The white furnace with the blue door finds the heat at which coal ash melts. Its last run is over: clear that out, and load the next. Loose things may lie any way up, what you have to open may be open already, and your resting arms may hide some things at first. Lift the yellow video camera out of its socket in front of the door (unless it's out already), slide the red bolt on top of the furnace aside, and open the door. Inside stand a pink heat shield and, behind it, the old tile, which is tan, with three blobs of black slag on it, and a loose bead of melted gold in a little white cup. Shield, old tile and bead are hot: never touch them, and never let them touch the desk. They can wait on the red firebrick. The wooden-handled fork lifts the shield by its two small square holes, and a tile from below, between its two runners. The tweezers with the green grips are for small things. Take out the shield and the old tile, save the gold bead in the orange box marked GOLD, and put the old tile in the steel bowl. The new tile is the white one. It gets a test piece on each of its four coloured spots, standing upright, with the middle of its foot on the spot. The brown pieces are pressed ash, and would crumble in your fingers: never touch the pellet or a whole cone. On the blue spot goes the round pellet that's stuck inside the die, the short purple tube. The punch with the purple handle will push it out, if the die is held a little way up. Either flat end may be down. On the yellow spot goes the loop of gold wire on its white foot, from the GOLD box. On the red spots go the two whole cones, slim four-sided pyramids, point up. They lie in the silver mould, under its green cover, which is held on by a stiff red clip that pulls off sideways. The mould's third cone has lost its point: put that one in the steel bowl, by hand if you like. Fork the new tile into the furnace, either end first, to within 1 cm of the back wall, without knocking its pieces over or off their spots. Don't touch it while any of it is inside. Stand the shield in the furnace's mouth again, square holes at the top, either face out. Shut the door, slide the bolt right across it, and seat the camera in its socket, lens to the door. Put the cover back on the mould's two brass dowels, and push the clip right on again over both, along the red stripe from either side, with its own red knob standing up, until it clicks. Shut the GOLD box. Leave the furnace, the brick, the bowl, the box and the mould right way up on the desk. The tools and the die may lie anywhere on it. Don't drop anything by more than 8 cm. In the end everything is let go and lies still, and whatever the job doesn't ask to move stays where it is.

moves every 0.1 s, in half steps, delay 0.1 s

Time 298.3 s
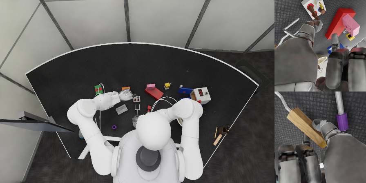C567 R500813311497587548600502503018e574703304 L487793361531583546580451535029e422699299

R500504500e500506500
hold
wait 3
R500510506
R501522512
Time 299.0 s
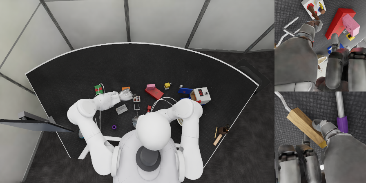C567 R501814312496587550600501505018e574705305 L487793361531583546580451535029e422699299

R501526512502502500490
R501524512
R501518510
R499508514
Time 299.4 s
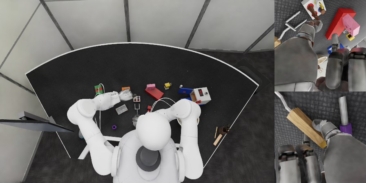C567 R501819314497586551600501504018e573709305 L487793361531583546580451535029e422699299

R498500524
R498498524
R498500524
R498500526
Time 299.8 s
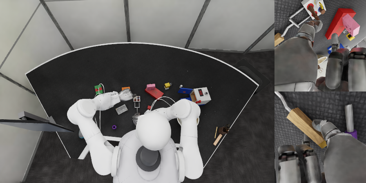C567 R501819319497586551600501505018e573709305 L487793361531583546580451535029e422699299

R500500524
R500500524
R498500526
R498500524
